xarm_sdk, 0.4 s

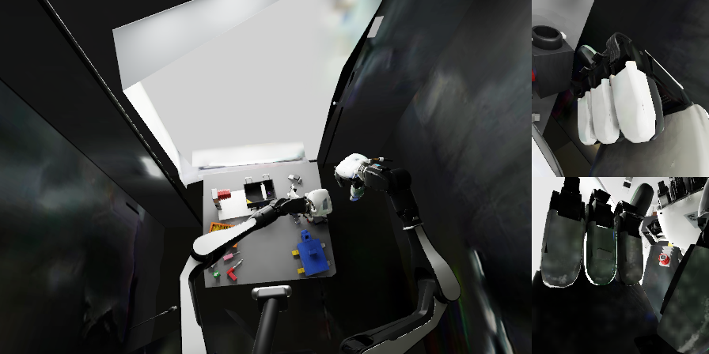R 483 -273 192, -41 45 -79, -90 -37 25, 46, tips 47 104 72, 52 36 79, 23 78 2, 36 76 -13, 48 75 -28. L 467 -174 37, -26 -18 -95, 34 -94 9, 45, tips 29 -111 66, 35 -44 73, 9 -85 -1, 27 -83 -16, 40 -82 -29. Camera 74 8 1189, 43 0 -90, -4 -100 -2
right.set_servo_cartesian([483.0, -272.9, 191.6, 162.3, 33.8, -77.7])
right.set_gripper_position(409)
right.move_thumb(46.7, 104.4, 71.5)
right.move_index(52.0, 35.7, 79.0)
right.move_middle(22.7, 77.7, 1.6)
right.move_ring(36.1, 75.7, -13.4)
right.move_little(48.4, 74.8, -28.5)
left.set_servo_cartesian([466.5, -174.3, 36.9, 174.7, 17.6, 18.2])
left.set_gripper_position(389)
left.move_thumb(29.4, -111.2, 66.3)
left.move_index(34.6, -44.3, 72.6)
left.move_middle(9.4, -85.1, -1.2)
left.move_ring(26.6, -82.7, -16.3)
left.move_little(39.6, -81.6, -28.6)

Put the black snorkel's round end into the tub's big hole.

right.set_servo_cartesian([483.0, -272.9, 191.5, 162.3, 33.8, -77.7])
right.set_gripper_position(464)
right.move_thumb(46.7, 104.1, 71.5)
right.move_index(52.0, 35.9, 78.9)
left.set_servo_cartesian([465.1, -175.2, 25.3, 174.7, 17.8, 18.3])
left.set_gripper_position(441)
left.move_thumb(29.5, -110.7, 66.3)
left.move_index(34.6, -44.8, 72.5)
